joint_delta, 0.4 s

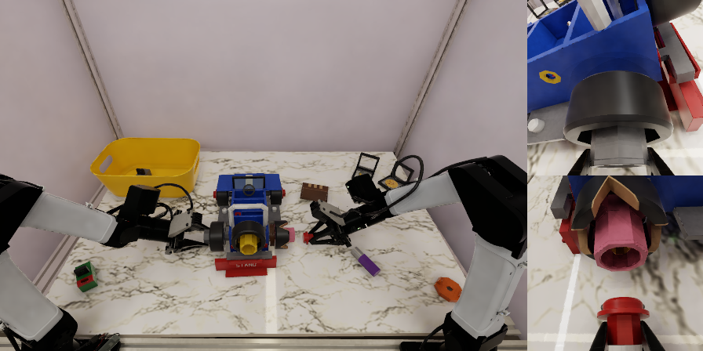R joints 22 107 52 -11 -55 -55, 282 -144 43, -7 85 -52, 100 3 -9, 21. L joints -23 93 32 18 47 54, 270 157 58, 18 -86 -48, -96 -4 -29, 42. Camera -161 -1 647, 76 0 -65, 0 -100 1

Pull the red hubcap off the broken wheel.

R448347522268664434479 L547443496409532549516
